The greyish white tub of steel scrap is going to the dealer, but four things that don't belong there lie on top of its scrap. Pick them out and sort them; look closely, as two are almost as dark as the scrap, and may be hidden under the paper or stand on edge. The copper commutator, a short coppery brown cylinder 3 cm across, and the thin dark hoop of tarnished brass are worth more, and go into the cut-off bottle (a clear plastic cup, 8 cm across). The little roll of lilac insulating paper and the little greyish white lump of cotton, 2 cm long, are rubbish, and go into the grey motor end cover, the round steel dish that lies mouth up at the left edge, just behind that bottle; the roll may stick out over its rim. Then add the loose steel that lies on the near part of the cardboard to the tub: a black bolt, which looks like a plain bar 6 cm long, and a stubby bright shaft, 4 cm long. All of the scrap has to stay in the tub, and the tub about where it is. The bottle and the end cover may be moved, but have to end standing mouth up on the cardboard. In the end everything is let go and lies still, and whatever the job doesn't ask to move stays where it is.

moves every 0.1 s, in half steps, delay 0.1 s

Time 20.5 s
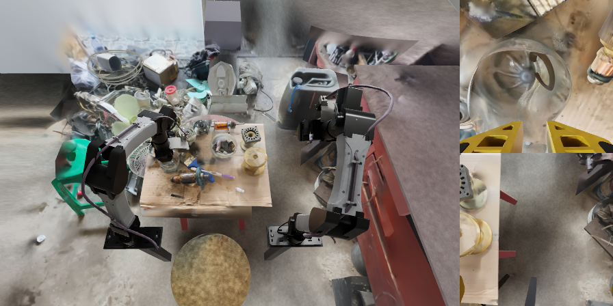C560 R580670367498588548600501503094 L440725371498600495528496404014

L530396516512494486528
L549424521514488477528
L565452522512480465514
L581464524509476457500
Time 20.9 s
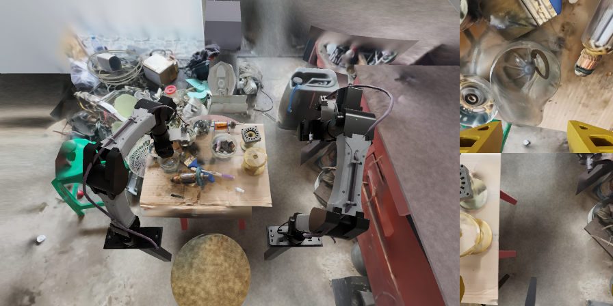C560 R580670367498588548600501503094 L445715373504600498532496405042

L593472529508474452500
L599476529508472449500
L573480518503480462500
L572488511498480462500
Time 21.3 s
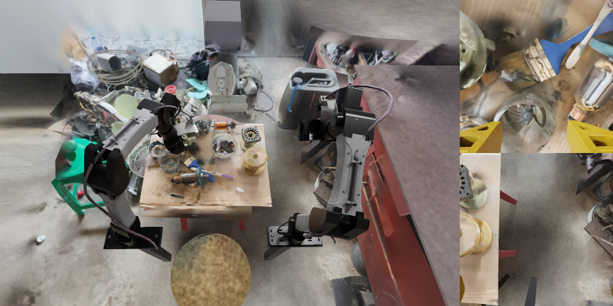C560 R580670367498588548600501503094 L458713379525596506542495410042

L576496512496478460500
L561498504496482469500
L561504499492482467500
L565504506495480462500
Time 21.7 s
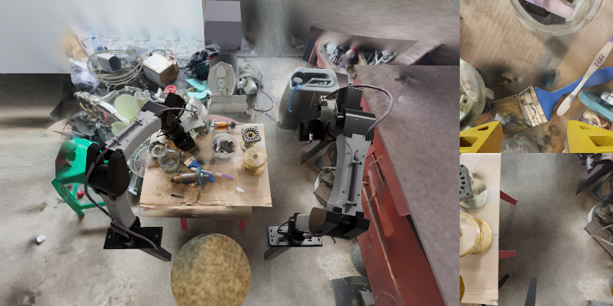C560 R580670367498588548600501503094 L468714382540591512549490413042

L575504511493482466500
L572504502490486474500
L566504505491490481500
L549504504492492488500
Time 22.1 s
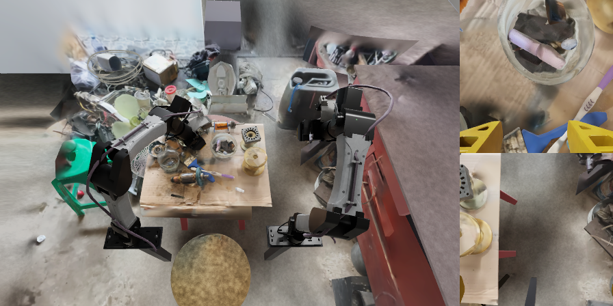C560 R580670367498588548600501503094 L480716385551584516554483417042

L536500507495494491500
L533492513499498493500
L533486516502500493500
L532480517505500493500
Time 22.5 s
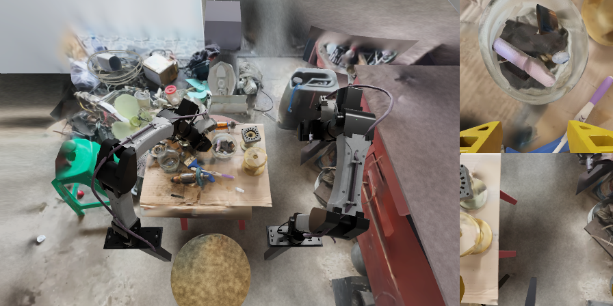C560 R580670367498588548600501503094 L484719385551585513555479419042

L530476519505500493500
L529476520506500495500
L526478520506500495500
L525480518506500495500
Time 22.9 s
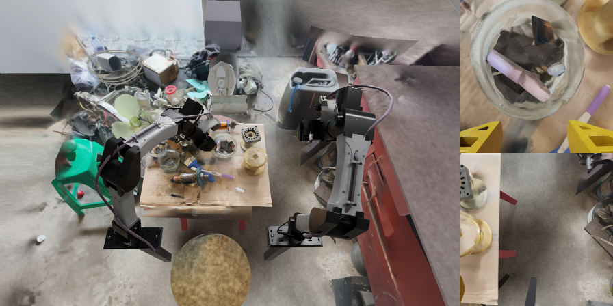C560 R580670367498588548600501503094 L487720385552584512555478420042

L519478518506500495500
L513478518507500496500
L510476518507500496500
L509476516507500496500
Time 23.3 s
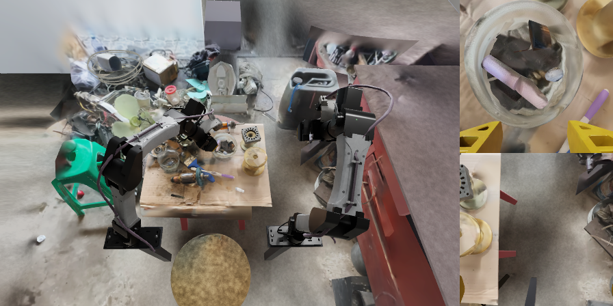C560 R580670367498588548600501503094 L489720386552584512555477420042

L509476516507500496500
L509476516507500496500
L506480513506500497500
L504488507
L503496503
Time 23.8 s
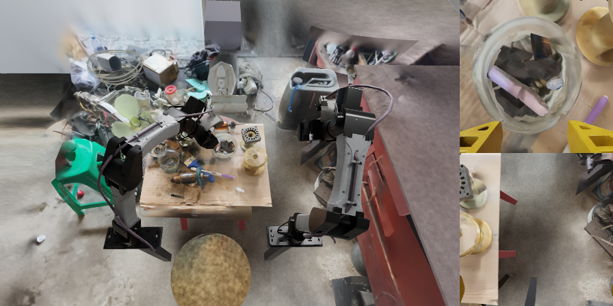C560 R580670367498588548600501503094 L490717388554583515555479419042

hold
hold
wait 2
L521520502504492496488
L544538506509486495488
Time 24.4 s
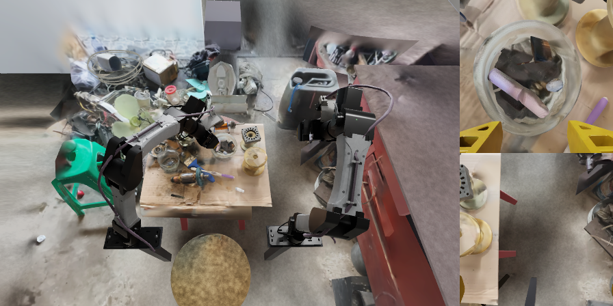C560 R580670367498588548600501503094 L492716390555581518555481418037

L534550493501486499494
L528574480494482503500
L526576490497478500500
L526576490497476503500
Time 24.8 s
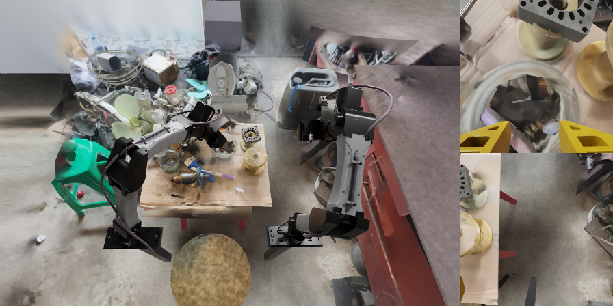C560 R580670367498588548600501503094 L502720392559576529558484420031

L508564485491482505500
L498560491491488508500
L494552500494492505500
L497550500494494505500
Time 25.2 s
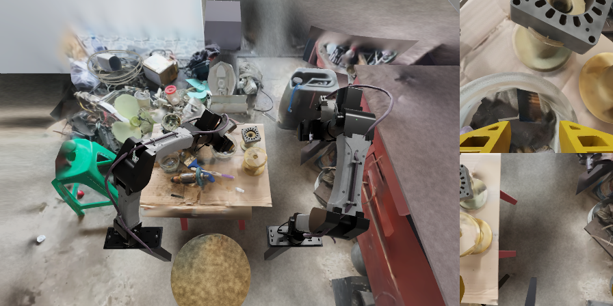C560 R580670367498588548600501503094 L505726392557576532563484424031

L499546496494496505500
L500540494494498505500
L503532497
L503528500
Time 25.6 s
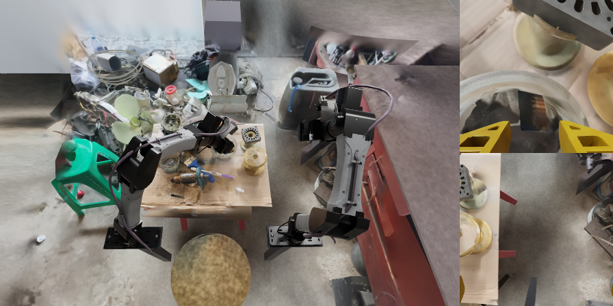C560 R580670367498588548600501503094 L506732391555578530564483425031

L506520503
L505512506
L504512504
L501510504
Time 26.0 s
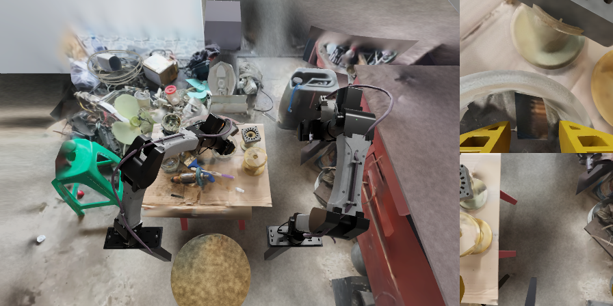C560 R580670367498588548600501503094 L507734392555578530564483425031

L500510503
L499510501501498501494
L499508501501498501494
L497508500
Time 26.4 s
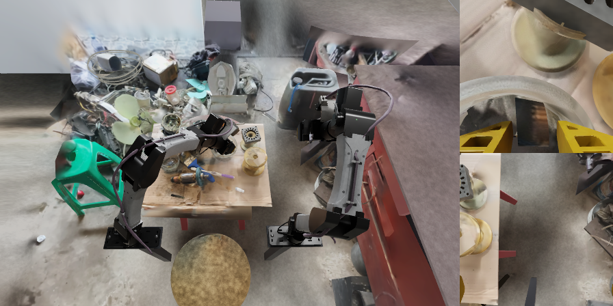C560 R580670367498588548600501503094 L508734392555577531565483425025

L496510498
L496508498
L496508498
L497506497499500501475
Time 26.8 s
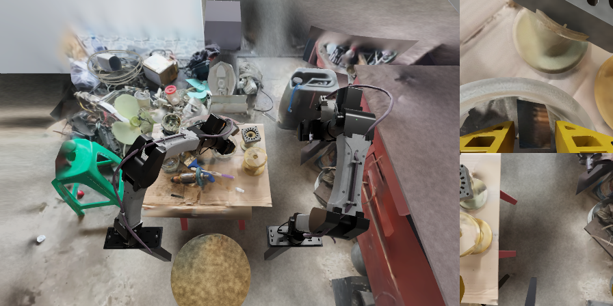C560 R580670367498588548600501503094 L508734393555578531565484426025

L496506496499500501475
L496506496499500501484
L497506497497500500484
L497506497497500500484
L497506494
L499506496
L497506497
L499506496
L499504496
L497504497
L499504496
L499504496
L497504497
L497504497
L499504496
L499504496
L497504497
L496486501500500500490
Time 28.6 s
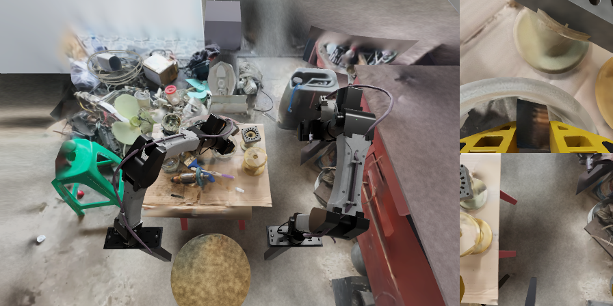C560 R580670367498588548600501503094 L508734393555577531565484426018

L493468507503500497490
L487448504
L483428502
L479410503506500497490
L478398509510500496490
L475366514513498494490
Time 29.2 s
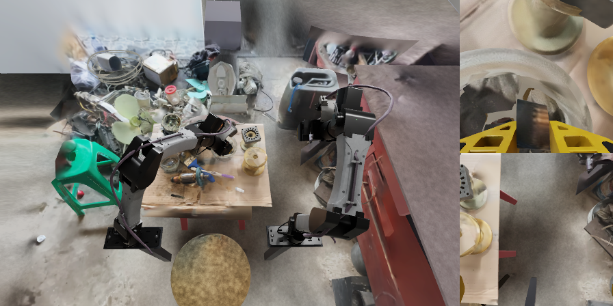C560 R580670367498588548600501503094 L504733387552582524565480427018

L472338523517498492490
L487346533523498487490
L506364543531500483490
L484382528525502491490
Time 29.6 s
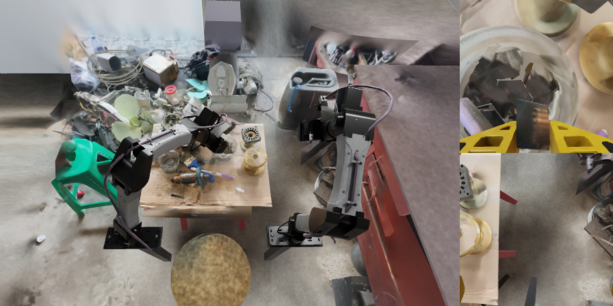C560 R580670367498588548600501503094 L499723387550583523566479428018

L457388515517502501490
L445378517520500501490
L441378524524500500490
L434396519524502503490
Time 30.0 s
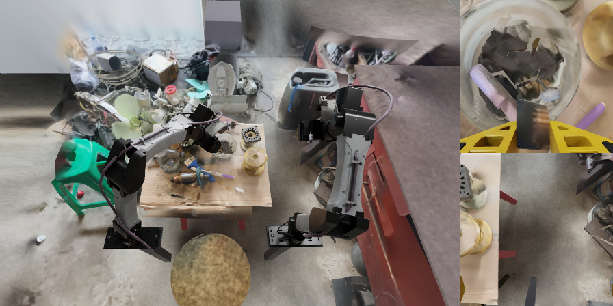C560 R580670367498588548600501503094 L490720383544588517568480429018

L427418515521502508490
L420436510519502512490
L415450501515502516490
L411460500513502518490
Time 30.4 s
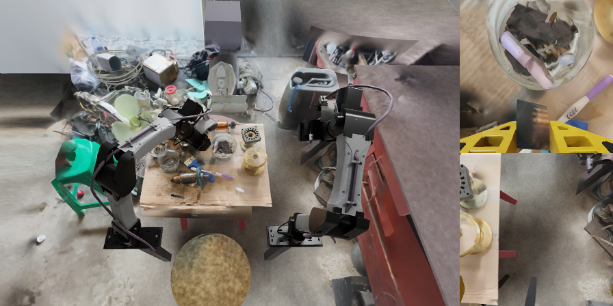C560 R580670367498588548600501503094 L476717380537592514569483430018

L409464501515504519490
L408466500513504520490
L408466497513504520490
L408468500514504522490
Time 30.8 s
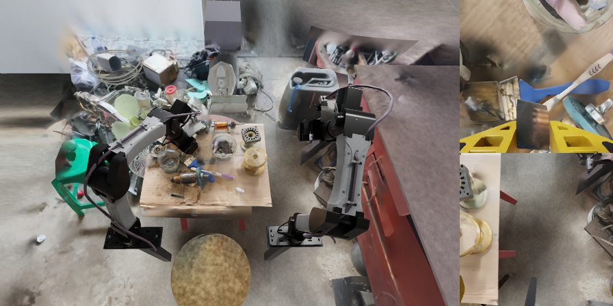C560 R580670367498588548600501503094 L464718376528595509570486430018

L414468500515504519490
L422468503515504519490
L432468505515504516490
L453466510516504512490
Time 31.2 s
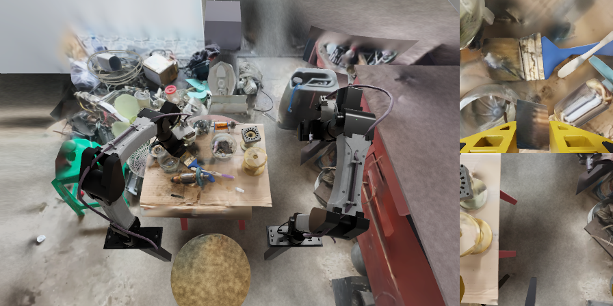C560 R580670367498588548600501503094 L453719373520598506571490430018

L458466511518504511490
L461464511517504509490
L461464511515502511490
L463464512517502509490
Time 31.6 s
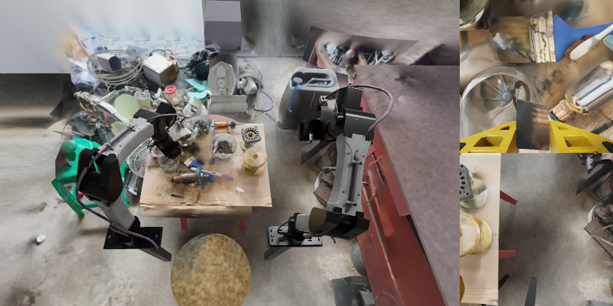C560 R580670367498588548600501503094 L449720372516599505570492429018

L467466514515502508490
L467466511515502508490
L468466513515500508490
L470466511515500508490
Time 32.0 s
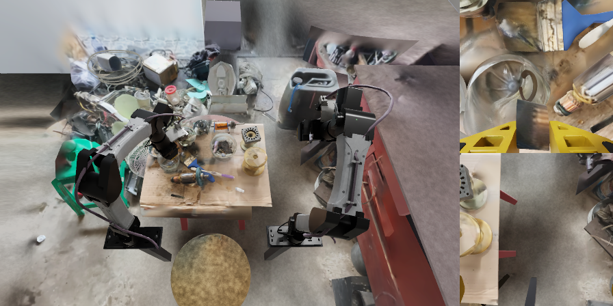C560 R580670367498588548600501503094 L445721371513599504570493429018

L472464514517500506490
L478462514518502505490
L482462516517502504490
L485462516517502504490
